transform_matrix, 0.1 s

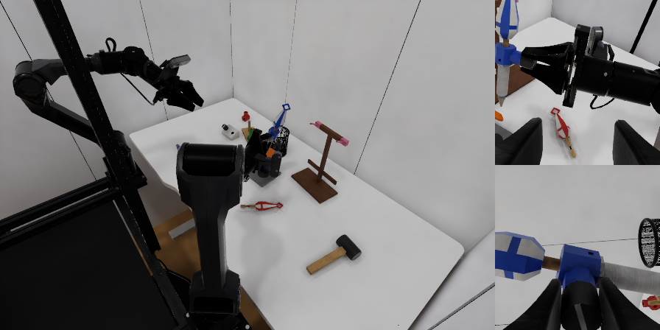R 357 -42 225, 94 35 -3, -5 4 -100, 22. L 208 105 334, 38 -84 -39, -86 -48 18, 40. Camera -83 -512 696, 46 59 -67, 79 -61 0
right matrix: 0.348 -0.047 0.936 0.357 -0.936 0.038 0.350 -0.042 -0.052 -0.998 -0.031 0.225; gripper: 0.022
left matrix: 0.332 -0.861 0.385 0.208 -0.264 -0.477 -0.839 0.105 0.905 0.177 -0.386 0.334; gripper: 0.040

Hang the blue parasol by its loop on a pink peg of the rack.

right matrix: 0.188 -0.051 0.981 0.381 -0.982 -0.041 0.186 -0.062 0.030 -0.998 -0.058 0.203; gripper: 0.000
left matrix: 0.304 -0.856 0.417 0.225 -0.249 -0.494 -0.833 0.106 0.920 0.149 -0.363 0.342
